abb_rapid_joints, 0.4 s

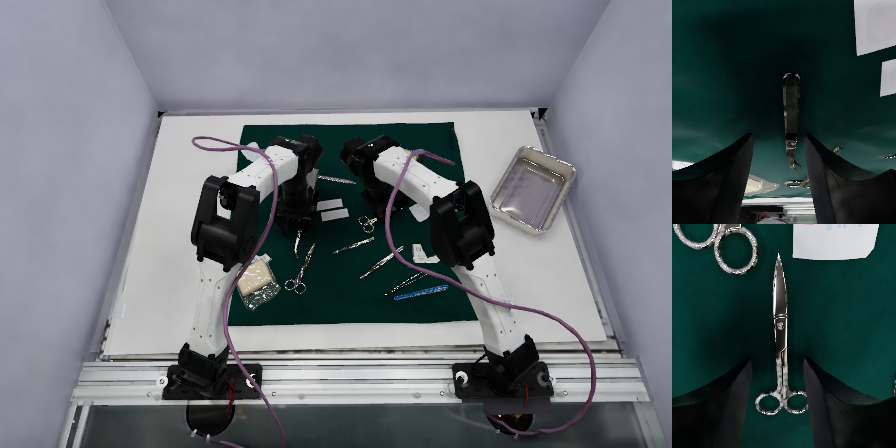R joints 33 140 123 -76 23 98, 407 -76 19, 16 -36 -92, -90 -44 2, 44. L joints -23 131 104 -65 -1 -14, 358 146 15, -5 2 -100, -16 -99 -1, 44. Camera -161 42 963, 49 0 -87, -1 -100 0
T_ROB_R: MoveAbsJ [33.1,140.3,122.8,-75.7,23.3,98.1], vmax, fine, tool0;
T_ROB_R: g_MoveTo 43.6;
T_ROB_L: MoveAbsJ [-23.2,130.7,103.6,-65.3,-0.8,-13.8], vmax, fine, tool0;
T_ROB_L: g_MoveTo 43.7;

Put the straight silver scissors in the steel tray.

T_ROB_R: MoveAbsJ [33.2,140.8,121.9,-75.2,24.6,98.3], vmax, fine, tool0;
T_ROB_R: g_MoveTo 0.0;
T_ROB_L: MoveAbsJ [-24.0,130.6,102.1,-62.2,-0.9,-15.6], vmax, fine, tool0;
T_ROB_L: g_MoveTo 0.0;
